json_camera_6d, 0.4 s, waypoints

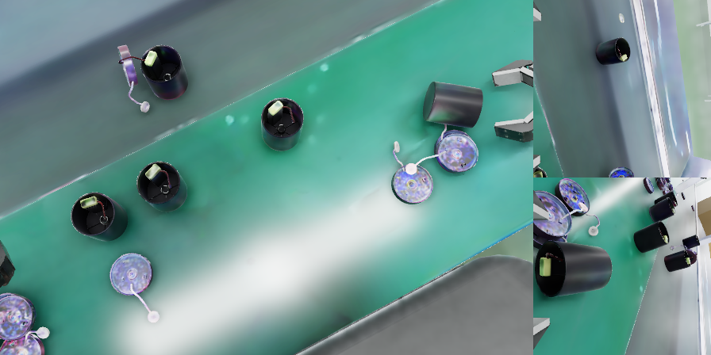R 341 -110 784, -87 9 48, 16 -87 47, 87. L -371 78 617, -18 -65 74, 98 -19 8, 107. Camera 786, 0 -23 -97
{"right": {"position": [0.341, -0.110, 0.784], "rotation": [-0.457, -0.487, -0.745, 0.162, -0.869, 0.468], "gripper": 0.087}, "left": {"position": [-0.371, 0.078, 0.617], "rotation": [-0.089, -0.735, -0.673, 0.979, -0.188, 0.076], "gripper": 0.107}}

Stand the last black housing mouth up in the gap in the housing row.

{"right": {"position": [0.301, -0.108, 0.800], "rotation": [-0.445, -0.485, -0.753, 0.156, -0.870, 0.468], "gripper": 0.074}, "left": {"position": [-0.371, 0.078, 0.617], "rotation": [-0.089, -0.735, -0.673, 0.979, -0.188, 0.076], "gripper": 0.107}}
